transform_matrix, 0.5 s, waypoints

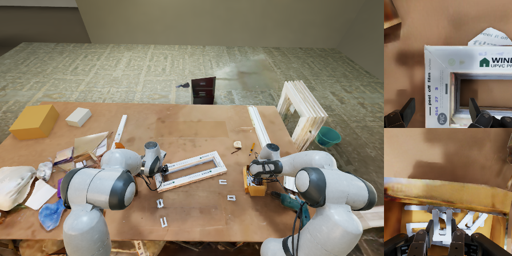R 514 -428 51, 0 0 -100, -100 2 0, 29. L 526 236 55, -1 0 -100, 31 -95 0, 80. Camera -49 50 1151, 69 -4 -73, -3 -100 2
right matrix: -0.021 -1.000 0.003 0.514 -1.000 0.021 -0.001 -0.428 0.001 -0.003 -1.000 0.051; gripper: 0.029
left matrix: 0.950 0.313 -0.006 0.526 0.313 -0.950 -0.005 0.236 -0.007 0.002 -1.000 0.055; gripper: 0.080

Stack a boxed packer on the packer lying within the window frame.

right matrix: -0.024 -1.000 -0.002 0.514 -1.000 0.024 -0.002 -0.416 0.002 0.002 -1.000 0.117; gripper: 0.000
left matrix: 0.950 0.313 -0.005 0.526 0.313 -0.950 -0.005 0.237 -0.006 0.003 -1.000 0.054
